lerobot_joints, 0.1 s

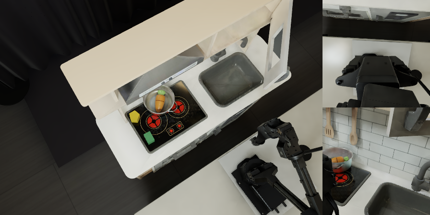R joints -10 -43 26 -2 103 -12, 109 -26 126, 7 -2 -100, 1 -100 2, 48. Camera 169 348 953, 25 -18 -95, -58 -82 1
{"j1.pos": -10.2, "j2.pos": -43.2, "j3.pos": 26.1, "j4.pos": -2.1, "j5.pos": 103.0, "j6.pos": -11.6, "grip.pos": 95}

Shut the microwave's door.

{"j1.pos": -27.5, "j2.pos": -42.1, "j3.pos": 18.1, "j4.pos": 4.0, "j5.pos": 101.1, "j6.pos": -26.1, "grip.pos": 65}
